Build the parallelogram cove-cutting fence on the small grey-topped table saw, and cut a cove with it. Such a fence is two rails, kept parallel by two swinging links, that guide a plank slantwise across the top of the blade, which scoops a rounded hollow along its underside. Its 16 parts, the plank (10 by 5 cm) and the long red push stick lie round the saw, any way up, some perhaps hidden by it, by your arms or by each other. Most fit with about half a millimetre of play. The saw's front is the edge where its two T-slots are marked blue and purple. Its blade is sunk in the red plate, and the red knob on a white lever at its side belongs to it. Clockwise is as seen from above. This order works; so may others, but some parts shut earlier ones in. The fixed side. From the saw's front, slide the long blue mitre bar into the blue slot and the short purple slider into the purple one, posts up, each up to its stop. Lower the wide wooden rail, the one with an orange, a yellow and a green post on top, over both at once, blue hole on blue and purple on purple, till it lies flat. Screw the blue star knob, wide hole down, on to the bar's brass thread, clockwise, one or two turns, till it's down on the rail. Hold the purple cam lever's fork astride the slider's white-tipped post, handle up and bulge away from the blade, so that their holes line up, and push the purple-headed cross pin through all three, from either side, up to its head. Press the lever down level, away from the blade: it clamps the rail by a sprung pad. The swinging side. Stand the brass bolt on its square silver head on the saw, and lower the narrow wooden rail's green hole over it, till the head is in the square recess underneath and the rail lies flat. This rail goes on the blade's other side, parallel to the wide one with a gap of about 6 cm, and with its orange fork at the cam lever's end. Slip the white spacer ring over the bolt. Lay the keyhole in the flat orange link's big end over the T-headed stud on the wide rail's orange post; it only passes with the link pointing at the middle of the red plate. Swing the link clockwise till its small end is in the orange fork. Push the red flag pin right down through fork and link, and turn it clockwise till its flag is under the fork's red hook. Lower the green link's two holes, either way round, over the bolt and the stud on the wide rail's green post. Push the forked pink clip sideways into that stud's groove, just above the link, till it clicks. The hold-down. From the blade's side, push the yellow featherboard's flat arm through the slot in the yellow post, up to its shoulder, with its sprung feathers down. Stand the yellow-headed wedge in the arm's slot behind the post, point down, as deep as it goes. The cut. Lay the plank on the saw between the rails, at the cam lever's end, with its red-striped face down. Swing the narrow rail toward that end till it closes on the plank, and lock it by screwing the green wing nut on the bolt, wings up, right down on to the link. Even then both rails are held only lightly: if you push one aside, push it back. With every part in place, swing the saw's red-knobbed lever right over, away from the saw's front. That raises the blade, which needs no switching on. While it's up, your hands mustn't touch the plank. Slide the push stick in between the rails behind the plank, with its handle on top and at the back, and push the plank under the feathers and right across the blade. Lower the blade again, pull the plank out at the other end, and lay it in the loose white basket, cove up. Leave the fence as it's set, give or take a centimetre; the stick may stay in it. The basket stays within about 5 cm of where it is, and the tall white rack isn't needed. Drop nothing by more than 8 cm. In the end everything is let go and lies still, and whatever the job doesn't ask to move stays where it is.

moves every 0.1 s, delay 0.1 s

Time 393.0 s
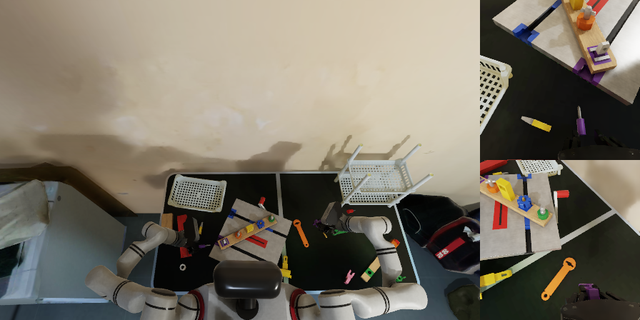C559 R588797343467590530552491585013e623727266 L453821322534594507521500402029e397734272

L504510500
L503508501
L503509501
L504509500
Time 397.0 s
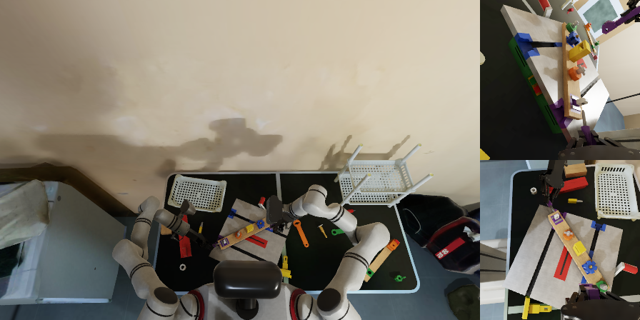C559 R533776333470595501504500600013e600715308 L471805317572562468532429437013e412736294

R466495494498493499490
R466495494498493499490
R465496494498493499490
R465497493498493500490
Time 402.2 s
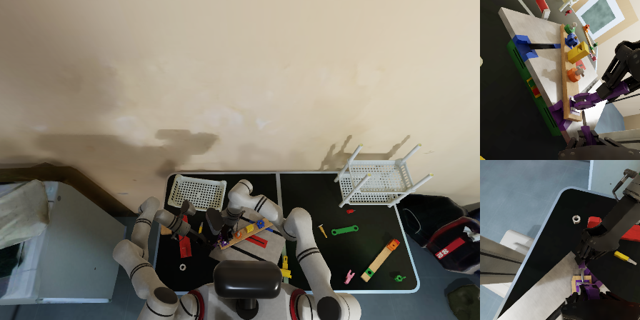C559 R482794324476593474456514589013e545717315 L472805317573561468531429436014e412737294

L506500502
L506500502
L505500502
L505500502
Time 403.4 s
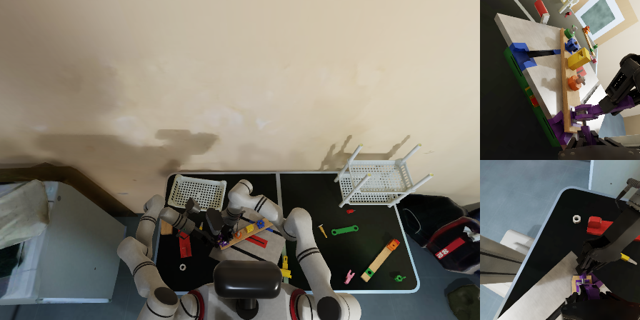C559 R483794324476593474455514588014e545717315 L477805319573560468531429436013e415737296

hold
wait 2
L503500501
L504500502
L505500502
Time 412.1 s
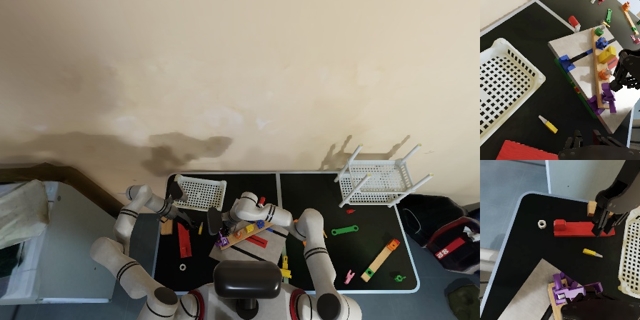C559 R478794333466594498480494598000e556722316 L450795335547588491548466419023e400720292

R493517510 L482504472505500506500e480504465
R495511506 L488503482503500503500e489505477
R496509504 L490503485502500503500
R496509503 L493502485503500504500
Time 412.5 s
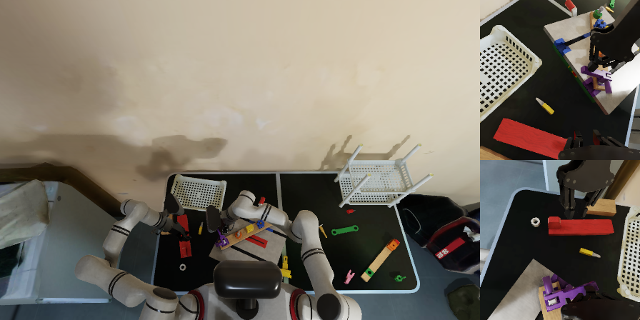C559 R476800337466594498480494598000e552724315 L445796326541591495550473418023e393721280

R497509503 L493502484503500503500
R498507502 L493501488502500503500
R498504502e498495501 L495501493
R499502501e499493502 L497501495502500502500
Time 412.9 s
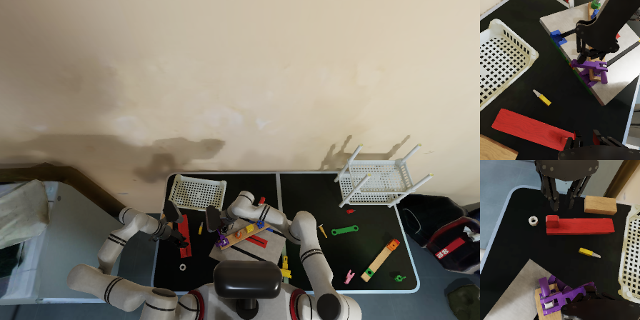C559 R476803337466594498480494598000e551725314 L443796320537593498551478417023e390720274

R499499502 L497501494
R499499502 L497501493501500502500
R499499501 L497500495502500502500
L498500495
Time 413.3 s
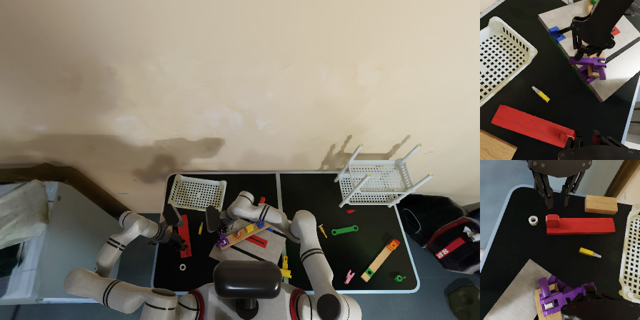C559 R476803337466594498480494598000e551723315 L442796317535594500551481416023e389719271

L497501494502500502500
L498501496
hold
hold
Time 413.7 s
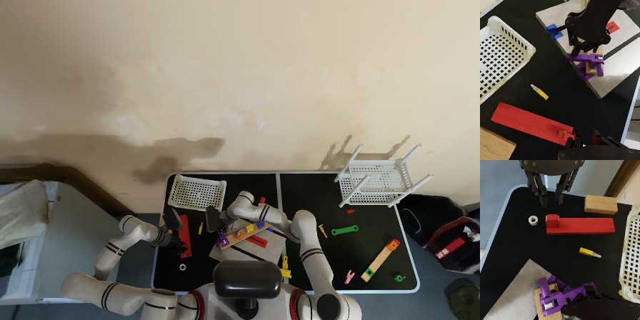C559 R476803338466594499480494598000e551723315 L442796315533594501551483416023e389718268

hold
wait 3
R500491500
R500483500
R500481500
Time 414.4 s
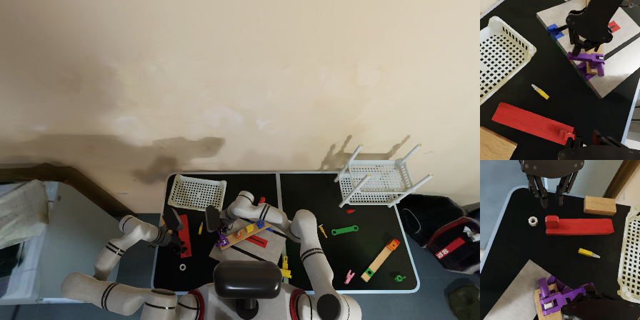C559 R475801338466594499480494598000e551722315 L441797315533594502551483416023e388718268

R501483500
R501490500
R500496500
hold
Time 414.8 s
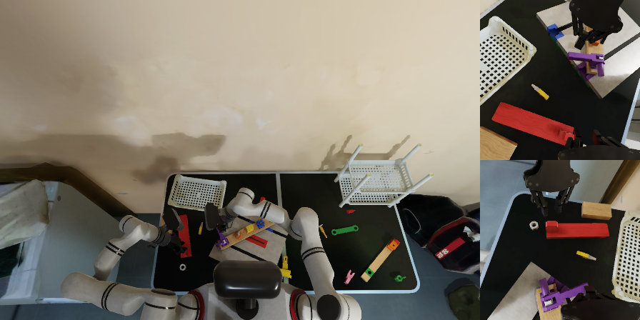C559 R475796338465594499480493598000e552719316 L441797315533594502551483416023e388718268

hold
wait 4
R505492504502506501500
R509483508504513502500
R521482512505514502514
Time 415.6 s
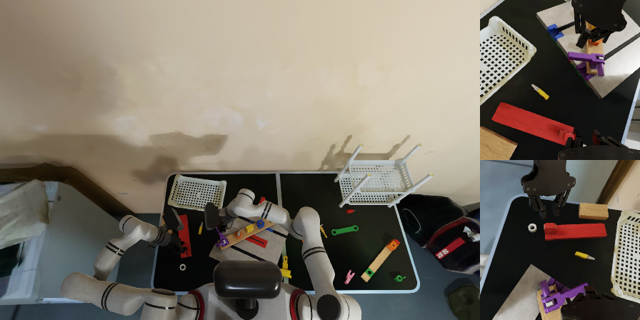C559 R476793338464593502486492599000e554719317 L441797315533594502551483416023e388718268

R530484513505514502505
R536489512505513502500
R536491510504512503500
R538494508503511502507
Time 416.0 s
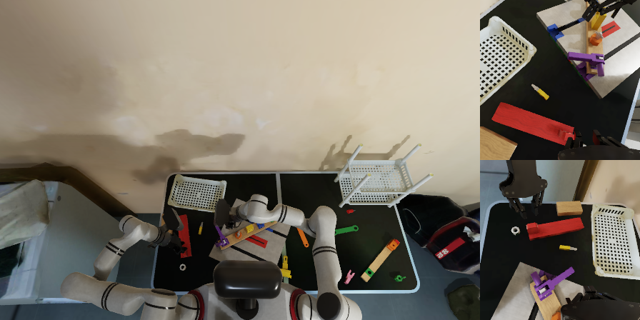C559 R486787342462591515506486599001e568719318 L441797315533594502551483416023e388718268

R538495507503510502508
R538496505503509503507
R538497505503509503500
R539499504503509502500
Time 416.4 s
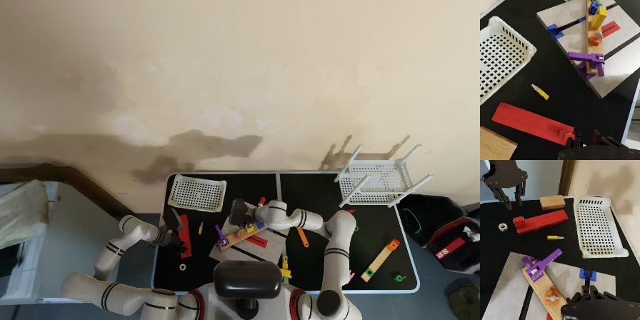C559 R500785344461589523520483597007e583721314 L441797315533594502551483416023e388718268

R538499503503508502500
R537500502503507503500e534512476
R537501502502508503500e533513473
R538503500501508503505
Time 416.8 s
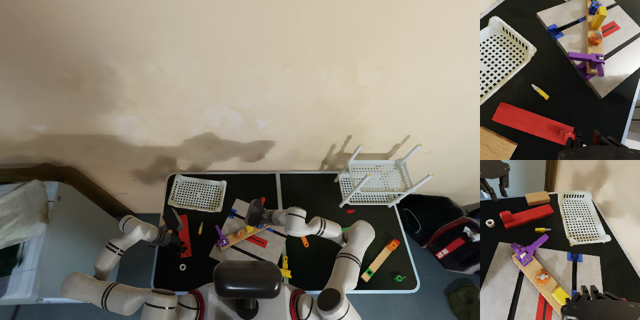C559 R514784346460586531531481593008e597724307 L441797315533594502551483416023e388718268

R538503500502508503505
R538504499502507503506
R538505498502507503500
R537505498502507503500
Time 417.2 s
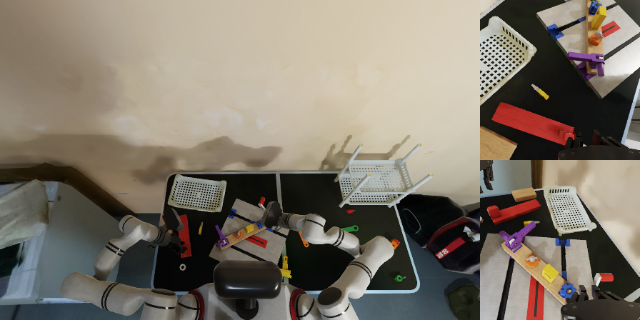C559 R529785346460584537540480589014e609727295 L441797315533594502551483416023e388718268

R537505497502507503500
R537506497502507503500
R537507495501507503500
R536508495501507504506
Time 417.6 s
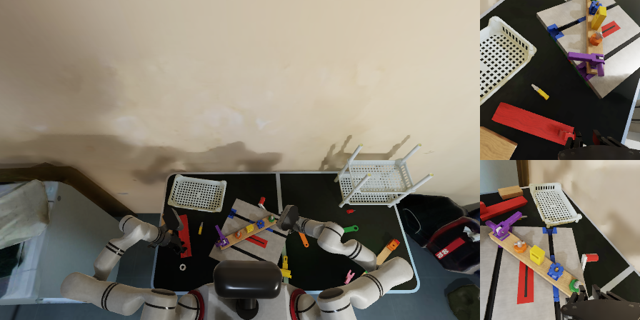C559 R543787346460581543549479585015e619727279 L441797315533594502551483416023e388718268

R535508495502507504506e509503455
R536509494501507504505e506503455
R535510493501507504500
R535511493501507504500
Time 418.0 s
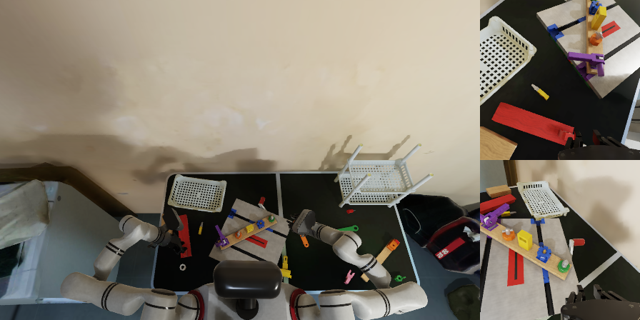C559 R557789344459577549557480580021e623728262 L441797315533594502551483416023e388718268

R535511493501507504500
R535511494501508505500
R534512493501508505500
R534513492501508505500
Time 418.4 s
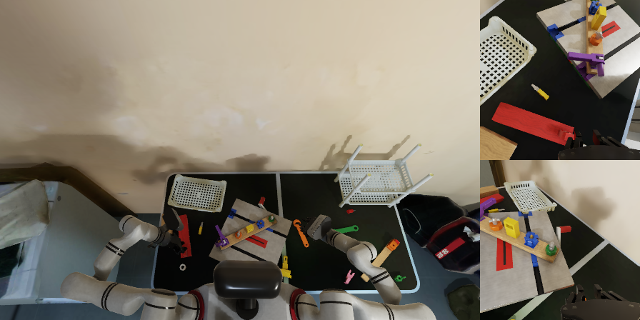C559 R569793343459574553563481575021e624726250 L441797315533594502551483416023e388718268

R533513493502508506500
R532514493502508506500
R531515492501508506500
R529516492501508507500
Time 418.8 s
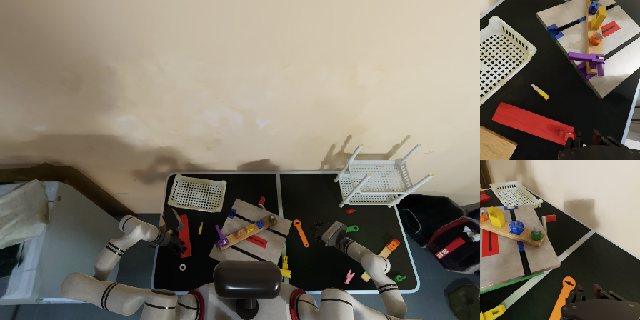C559 R585799340460570559572483568021e621728239 L441797315533594502551483416023e388718268

R528518492502508507500
R526520491502508508500
R525521491502508509500
R522523493502509509500
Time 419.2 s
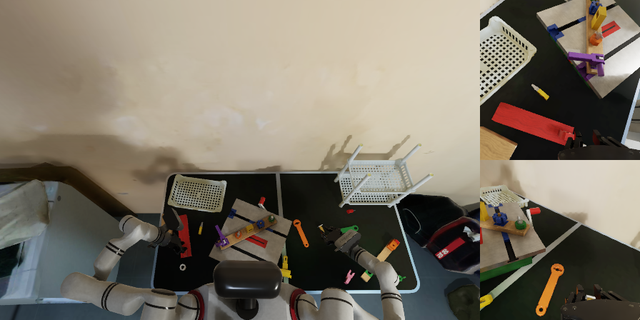C559 R597806338461565565579487560021e615735235 L441797315533594502551483416023e388718268

R518523494502509509500
R509514497502505506500
R504513499502504506500
R503515501503505506500
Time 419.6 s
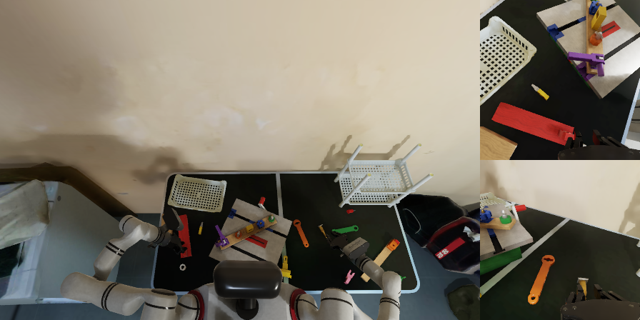C559 R604814336461559571585494552021e610742236 L441797315533594502551483416023e388718268

R503517499502505506500
R502512500501504505500
R501507501501502503500
R499506503
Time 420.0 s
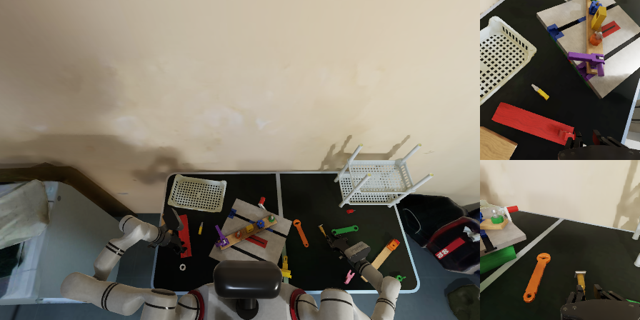C559 R606820335462555574589498546021e607747239 L441797315533594502551483416023e388718268

R497506504501501501500
R497506504
R498507503500501501500
R499507504500501502500
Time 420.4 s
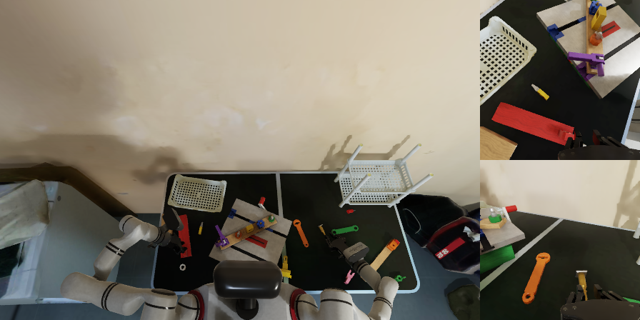C559 R606822336462554575589499546021e606748241 L441797315533594502551483416023e388718268

R498506504
R498503502
hold
hold
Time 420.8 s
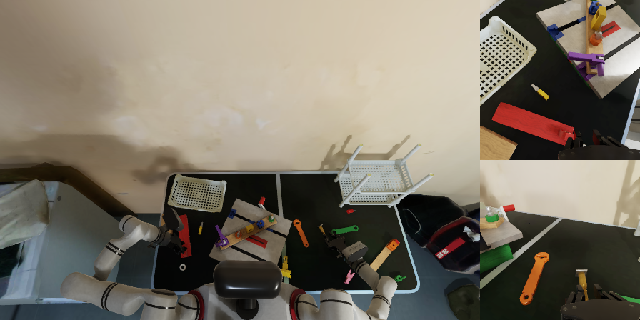C559 R605824337462553575589500545021e606750243 L441797315533594502551483416023e388718268

hold
R497504506
R494507511
R495505510
R496506507
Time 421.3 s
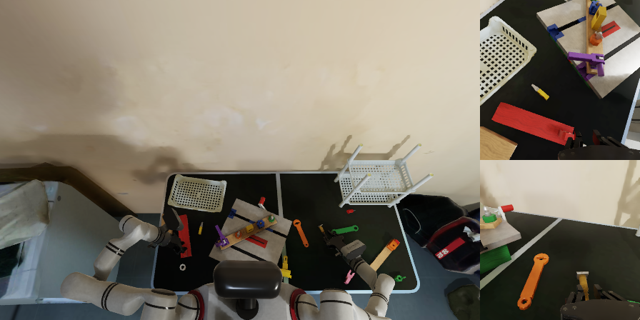C559 R604825340462553576589501545021e605751245 L441797315533594502551483416023e388718268

R497507507
R496506508
R498504505
R498504504
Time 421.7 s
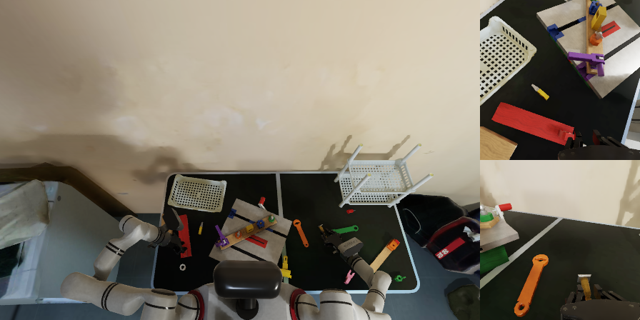C559 R602827343462553576589501545021e604752248 L441797315533594502551483416023e388718268

R498504505
R497505506
R497505506
R499503503500499499478
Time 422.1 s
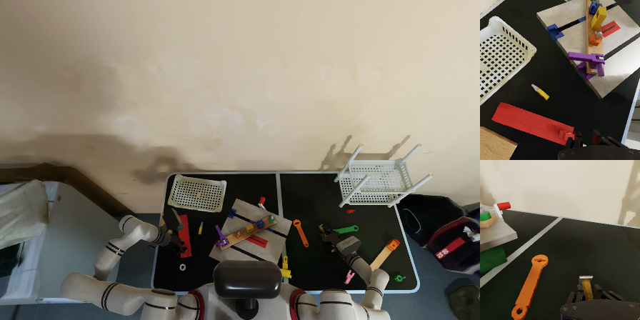C559 R601829344461553575589501545021e604752250 L441797315533594502551483416023e388718268

R500501501500499499478
R500501500500500500487
R500501500500500500487
R501501500500500500487
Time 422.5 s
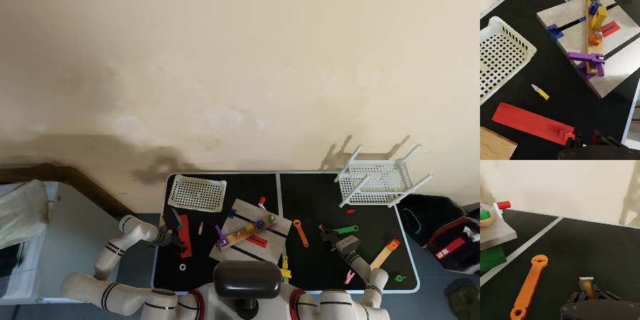C559 R601829345461553575589500546013e604752251 L441797315533594502551483416023e388718268

R500501500
R500501499
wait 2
R501493499
R501485499
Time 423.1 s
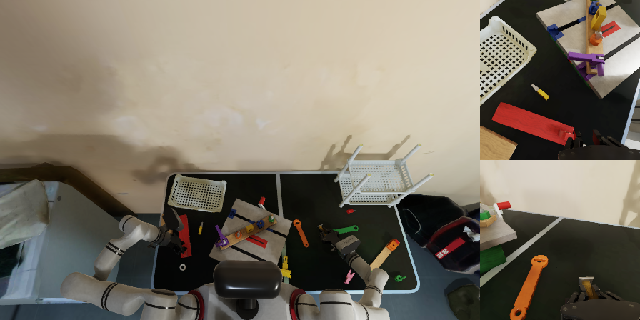C559 R601829345461553575589501546013e604752251 L441797315533594502551483416023e388718268

R502478499
R503476498
R503479498
R504484498
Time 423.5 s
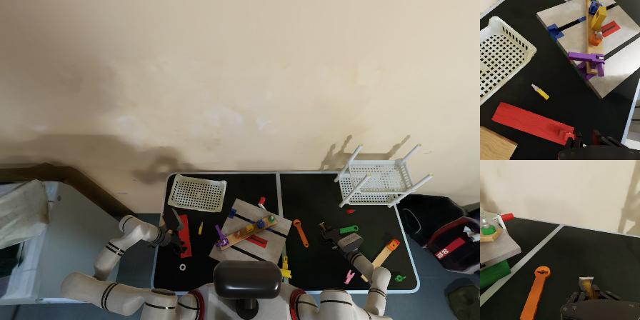C559 R600820345461552576589501545013e606750245 L441797315533594502551483416023e388718268

R503492498508488481490
R502498499517476464490
R500501499519472460490
R498501499518472461490
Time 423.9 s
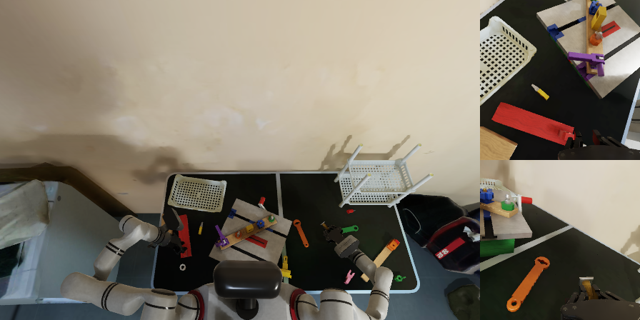C559 R602817345462553576570463561013e606749242 L441797315533594502551483416023e388718268

R499500500519472460490
R498500501519472460490
R498500501519472461490
R498499501519472460490
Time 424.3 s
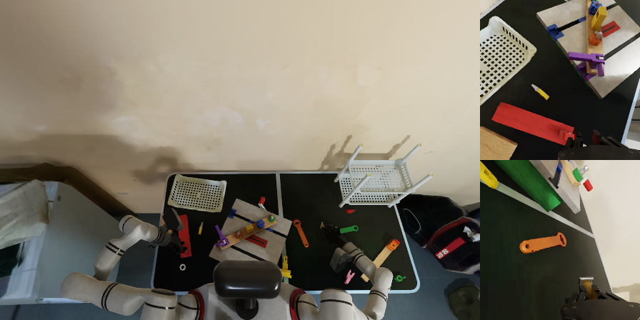C559 R602817345462553575506420560013e603751243 L441797315533594502551483416023e388718268

R499499501519472460490
R498500500519472460490
R499500500519472460490
R498500500519472461490
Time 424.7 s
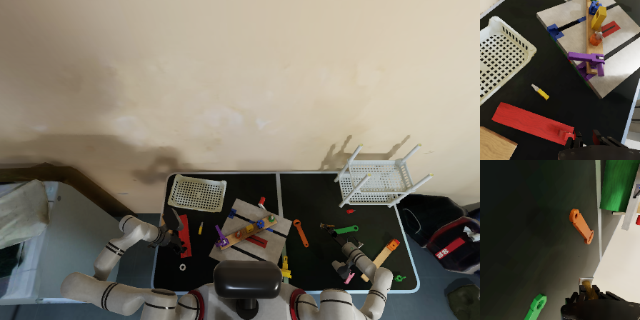C559 R602817345462553576437425522013e602753244 L441797315533594502551483416023e388718268

R499500501519472461490
R498500501519472461490
R497499500510478474490
R495498499500485487490
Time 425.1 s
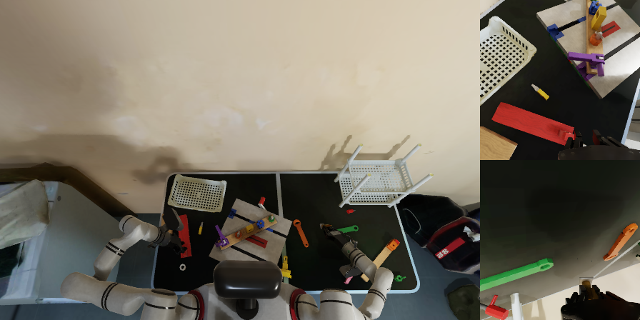C559 R601817345461554575408470474013e601753245 L441797315533594502551483416023e388718268

R493495498497484489490
R490493497497483489490
R486491496497483490490
R482490495498483490490
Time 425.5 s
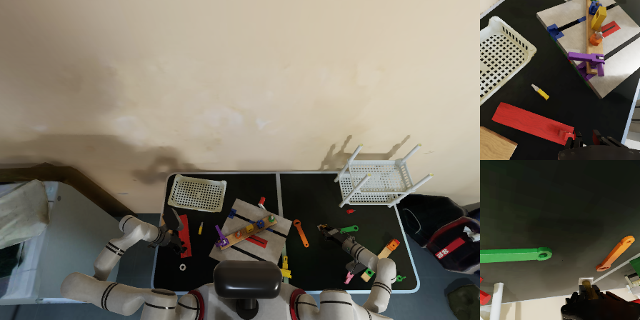C559 R597816343454562564413483454013e606750248 L441797315533594502551483416023e388718268

R479489494498483491490
R477489492498483492490
R475488492498482492490
R473487492499482492490
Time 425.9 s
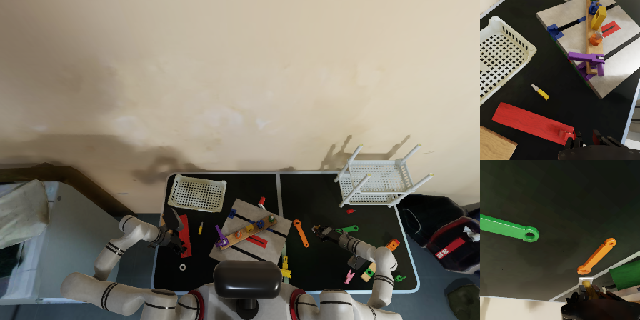C559 R588811340448569550425491435013e611746250 L441797315533594502551483416023e388718268

R472486492499482493490e505495510
R472487490499482493490e505496512
R471487491499482494490
R470487491499482495490
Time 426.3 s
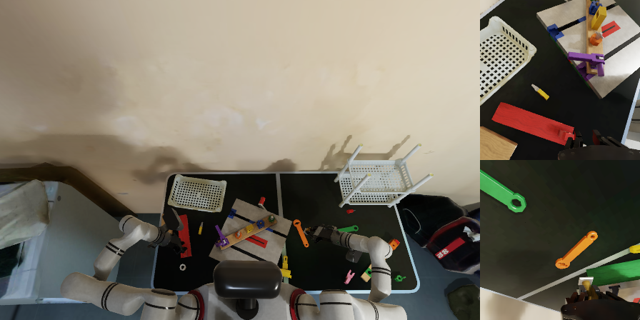C559 R576806336444575536443496418013e613744255 L441797315533594502551483416023e388718268

R470487491500482496490
R470487491500482496490
R470489491500482496490
R470489491500482497490
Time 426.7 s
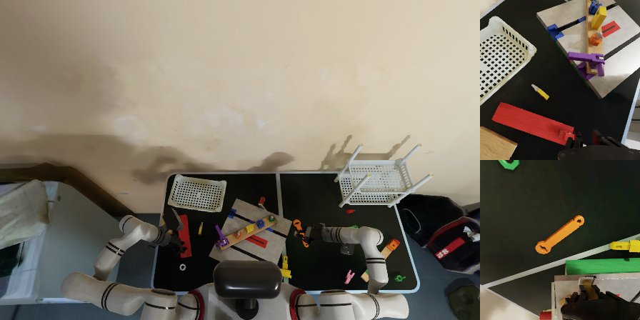C559 R564801332441578521465498406013e615741262 L441797315533594502551483416023e388718268

R470490491500481498490
R470491491500481498490
R472493492500481499490
R474495492500480500490
